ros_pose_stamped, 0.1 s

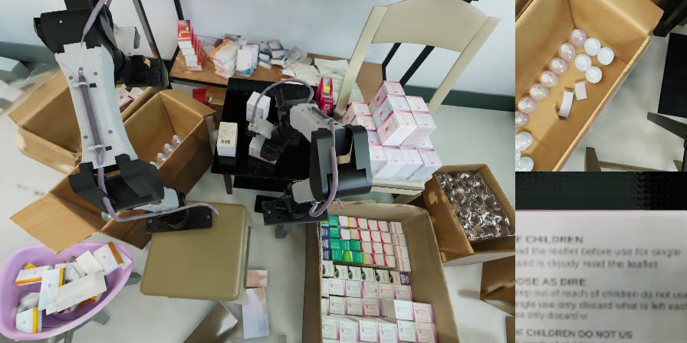R 214 -113 58, 11 32 -94, 91 -41 -4, 54. L 278 222 315, 47 -2 -88, 0 -100 2, 94. Camera -202 -8 790, 41 -8 -91, -9 -99 4
right_pose: {position: {x: 0.2138, y: -0.1126, z: 0.0576}, orientation: {x: -0.828, y: -0.533, z: -0.134, w: 0.110}}
right_gripper: {position: 0.0545}
left_pose: {position: {x: 0.2777, y: 0.2225, z: 0.3145}, orientation: {x: 0.970, y: 0.000, z: 0.244, w: 0.011}}
left_gripper: {position: 0.0940}

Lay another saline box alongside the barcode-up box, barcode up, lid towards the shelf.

right_pose: {position: {x: 0.2156, y: -0.1119, z: 0.0771}, orientation: {x: -0.838, y: -0.517, z: -0.138, w: 0.106}}
right_gripper: {position: 0.0135}
left_pose: {position: {x: 0.2777, y: 0.2224, z: 0.3146}, orientation: {x: 0.970, y: 0.001, z: 0.244, w: 0.011}}
